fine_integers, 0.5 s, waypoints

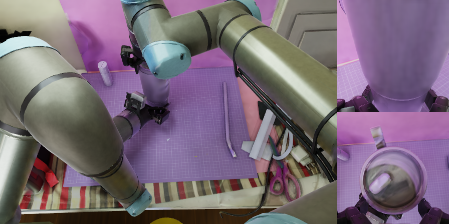R 513 27 245, 21 -1 -98, -5 -100 0, 79. L 545 26 42, 75 -43 -49, -50 -87 0, 78. Camera 8 -32 843, 52 2 -85, 0 -100 -2
51274,2731,24500,31227,-813,3264,7929,54521,2567,4248,24265,-6494,14133,7812

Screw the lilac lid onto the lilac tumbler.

51880,4426,24571,29542,-8341,3121,8760,54481,2580,4260,24338,-6537,14026,6083
